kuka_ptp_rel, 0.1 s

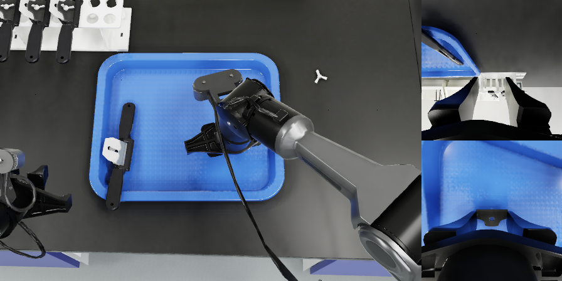R joints 44 115 -81 -1 54 28, 302 -28 29, 14 7 -99, -29 96 3, 42. L joints -11 46 -22 8 31 -13, 217 280 118, 72 -8 -69, 10 100 -1, 38. Camera -3 0 846, 35 0 -94, 1 -100 0

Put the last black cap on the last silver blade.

R: PTP_REL {A1 0.26, A2 -0.33, A3 0.55, A4 1.77, A5 -2.17, A6 -3.75}
R: GRIP(37.8)
L: GRIP(38.6)
